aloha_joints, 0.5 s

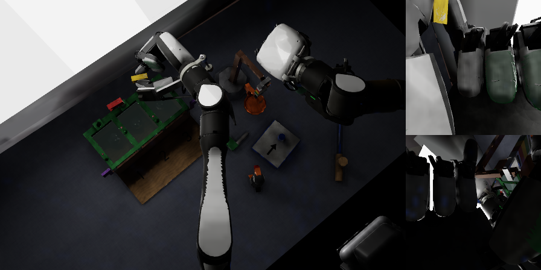R joints 6 -58 46 -55 -64 -25, 450 -204 227, 0 0 -100, -100 -1 0, 70, tips 26 121 72, 30 27 78, 19 75 5, 35 73 -7, 50 72 -24. L joints 14 -119 125 71 32 52, 662 49 137, 23 45 -86, 89 -46 0, 10, tips 39 -96 64, 37 -59 66, 19 -76 8, 34 -74 -5, 46 -74 -24. Camera 274 178 1218, 17 -14 -97, -62 -78 0
[0.241, -2.080, 2.184, 1.245, 0.551, 0.914, 0.10, 0.039, -0.096, 0.064, 0.037, -0.059, 0.066, 0.019, -0.076, 0.008, 0.034, -0.074, -0.005, 0.046, -0.074, -0.024, 0.099, -1.012, 0.805, -0.954, -1.122, -0.436, 0.74, 0.026, 0.121, 0.072, 0.030, 0.027, 0.078, 0.019, 0.075, 0.005, 0.035, 0.073, -0.007, 0.050, 0.072, -0.024]

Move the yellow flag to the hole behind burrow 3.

[0.234, -2.066, 2.179, 1.139, 0.526, 1.031, 0.00, 0.039, -0.096, 0.064, 0.037, -0.059, 0.066, 0.019, -0.076, 0.008, 0.034, -0.074, -0.005, 0.046, -0.074, -0.024, 0.099, -1.012, 0.805, -0.954, -1.122, -0.436, 0.79, 0.027, 0.121, 0.072, 0.030, 0.027, 0.078, 0.019, 0.075, 0.005, 0.035, 0.073, -0.007, 0.050, 0.072, -0.024]
